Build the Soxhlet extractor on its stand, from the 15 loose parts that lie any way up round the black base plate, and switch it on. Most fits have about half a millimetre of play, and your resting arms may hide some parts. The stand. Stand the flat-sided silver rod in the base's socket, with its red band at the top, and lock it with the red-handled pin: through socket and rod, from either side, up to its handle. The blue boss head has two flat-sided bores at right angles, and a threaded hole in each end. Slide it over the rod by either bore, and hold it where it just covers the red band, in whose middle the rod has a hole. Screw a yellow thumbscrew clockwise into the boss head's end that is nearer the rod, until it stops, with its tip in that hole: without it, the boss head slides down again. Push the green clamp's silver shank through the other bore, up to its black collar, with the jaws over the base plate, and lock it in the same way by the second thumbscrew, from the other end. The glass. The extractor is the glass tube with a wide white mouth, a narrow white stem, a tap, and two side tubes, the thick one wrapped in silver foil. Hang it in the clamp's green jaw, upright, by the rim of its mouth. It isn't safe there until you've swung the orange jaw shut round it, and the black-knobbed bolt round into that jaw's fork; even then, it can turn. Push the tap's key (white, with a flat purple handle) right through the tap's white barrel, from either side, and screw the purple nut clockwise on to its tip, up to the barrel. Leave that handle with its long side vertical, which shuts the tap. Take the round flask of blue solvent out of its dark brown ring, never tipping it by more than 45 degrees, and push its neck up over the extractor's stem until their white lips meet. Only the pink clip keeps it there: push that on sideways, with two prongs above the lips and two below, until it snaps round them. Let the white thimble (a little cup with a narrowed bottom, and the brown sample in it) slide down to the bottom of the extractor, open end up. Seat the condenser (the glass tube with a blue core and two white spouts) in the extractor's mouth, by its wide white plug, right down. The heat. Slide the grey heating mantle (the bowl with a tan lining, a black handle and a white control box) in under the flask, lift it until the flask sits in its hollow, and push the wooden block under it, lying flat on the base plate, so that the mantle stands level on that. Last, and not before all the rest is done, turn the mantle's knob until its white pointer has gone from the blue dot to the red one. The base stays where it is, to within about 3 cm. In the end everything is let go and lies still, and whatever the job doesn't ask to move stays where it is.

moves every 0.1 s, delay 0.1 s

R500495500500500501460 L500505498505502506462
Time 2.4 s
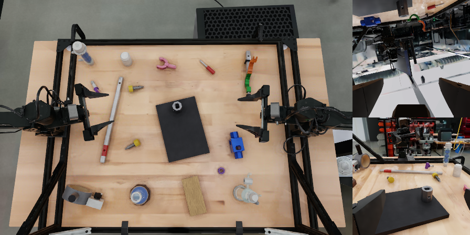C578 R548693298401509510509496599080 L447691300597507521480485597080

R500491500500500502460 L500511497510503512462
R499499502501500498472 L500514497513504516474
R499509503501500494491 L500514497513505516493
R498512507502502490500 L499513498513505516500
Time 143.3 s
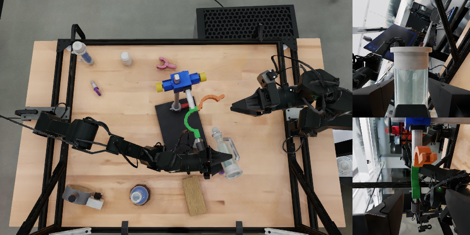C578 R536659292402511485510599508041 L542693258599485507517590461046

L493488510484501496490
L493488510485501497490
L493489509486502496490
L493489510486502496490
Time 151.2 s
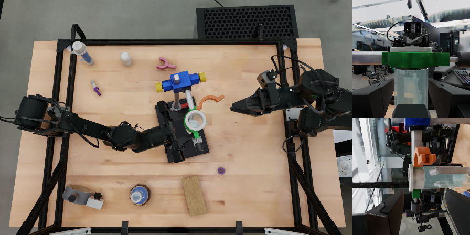C578 R535657292402512484511599509029 L514668284593476528529500404046

R476482514511493487472
R475489522509498484492
R485495515505500489500
R490501516503503489500
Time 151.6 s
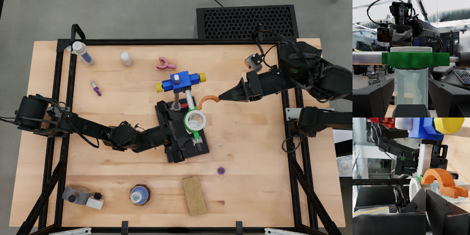C578 R526653299408533480529593523000 L514668284593476528529500404046

R489507524503507485500
R491509526502507482500
R495513523501505482500
R499517506495500486500
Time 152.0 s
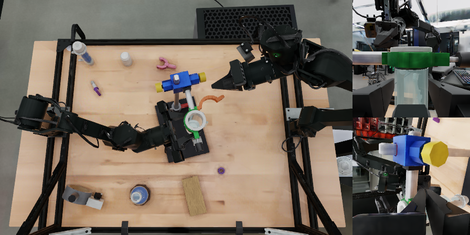C578 R523657307417554487550584522000 L514668284593476528529500404046

R501518491490496491500
R507513482492497496500
R512506479497499498500
R513501478
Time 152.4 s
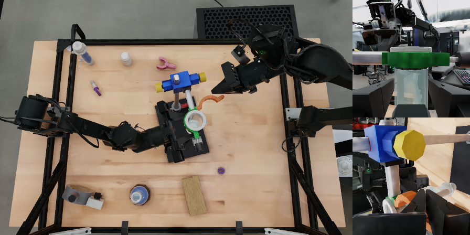C578 R526661302422559480556581516000 L514668284593476528529500404046

R511501477
R507502476
R504501475
R500500475
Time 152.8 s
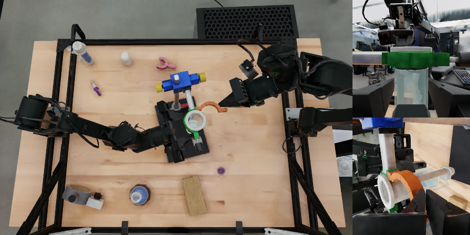C578 R529662292422559480557581517000 L514668284593476528529500404046

R496501476499500500500
R492501477
R489500477
R486500481
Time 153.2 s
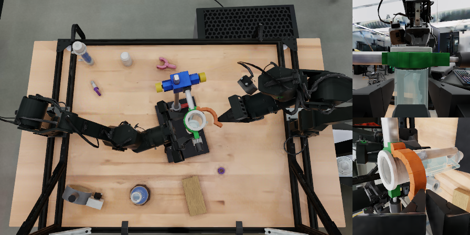C578 R526662282422559479557581517000 L514668284593476528529500404046

R486499487
R488500490
R493500495
R494500497
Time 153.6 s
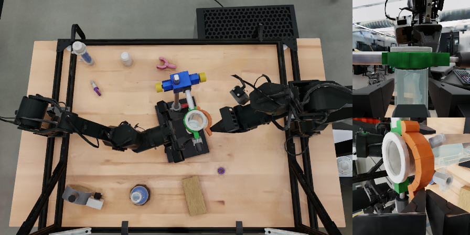C578 R522662277422559480557581517000 L514668284593476528529500404046

R493500497
R493500496
R494500498
R494500498
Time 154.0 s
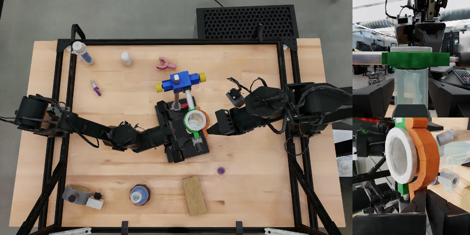C578 R520662276422559480557581517000 L514668284593476528529500404046

R495499498
R495499498
R495500499
R497500499
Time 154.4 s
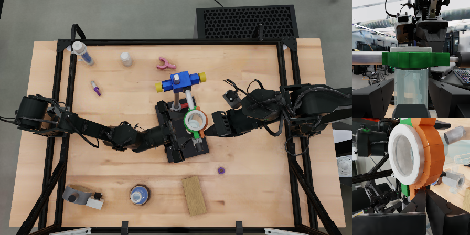C578 R518662275422559480557581517000 L514668284593476528529500404046

hold
hold
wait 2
R506491493499498496500
R513481486498495492500
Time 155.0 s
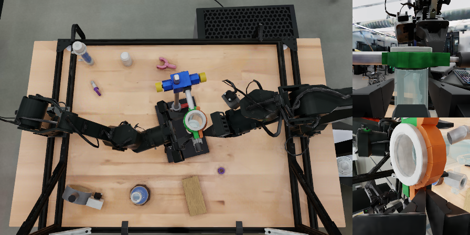C578 R518661274423560479558580517000 L514668284593476528529500404046

R504480478500495487500
R490486474503495484500
R475494484508499488500
R467498497511503493500
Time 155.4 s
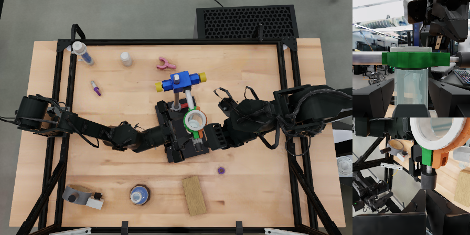C578 R515654265437574477570567524000 L514668284593476528529500404046

R466501504511505496500
R479514498504504493500
R490529492497504489500
R496522493496503492500
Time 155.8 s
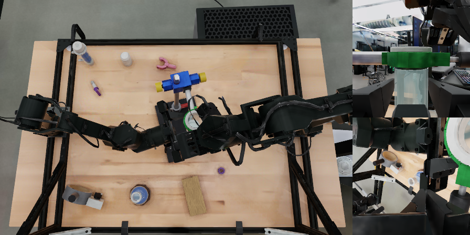C578 R506660265443581487578558525000 L514668284593476528529500404046

R509508497498501497500
R520501498
R525502500
R523502503
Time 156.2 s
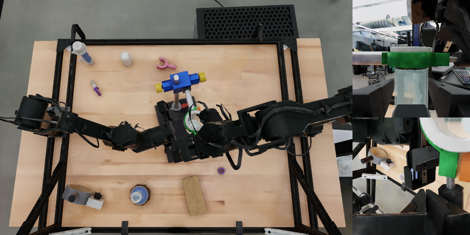C578 R512662263445583486579556523000 L514668284593476528529501404046

R514501504
R510500507
R509501509
R508501509
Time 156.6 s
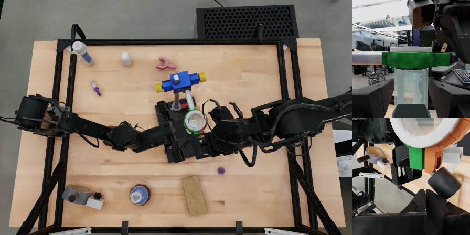C578 R517662266446583486580556522000 L514668284593476528529501404046

R507501507
R505501506
R504500505
R502500505
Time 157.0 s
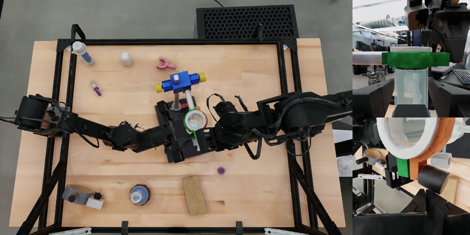C578 R519662268446583486580556522000 L514668284593476528529501404046

R502500505
R502500505
R502500505
R501500503
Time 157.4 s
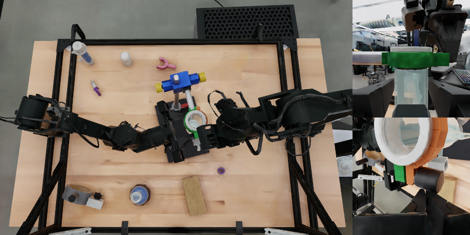C578 R520662270446583486580556522000 L514668284593476528529501404046

R501500502
hold
hold
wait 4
R499495496 L501500500500500500516
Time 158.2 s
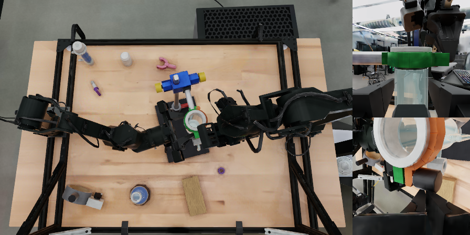C578 R520662270446583485580556522000 L514668284593476528529501404046

R499491493 L500500500500500500516
R499488491 L500499501500500500514
R501495490503497498500 L497500500
R504502489506495496500 L495502498
